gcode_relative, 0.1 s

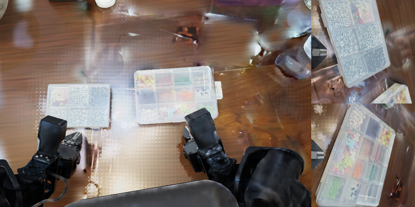R 280 -108 28, 62 17 -77, 27 -96 0, 0. L 306 175 19, 55 -28 -78, -44 -90 0, 0. Camera 145 -23 867, 26 -1 -97, -14 -99 -2

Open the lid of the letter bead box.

T1 G91 G1 X0.1 Y-0.8 Z-0.8 A0.0 B0.0 C0.0 S0.3
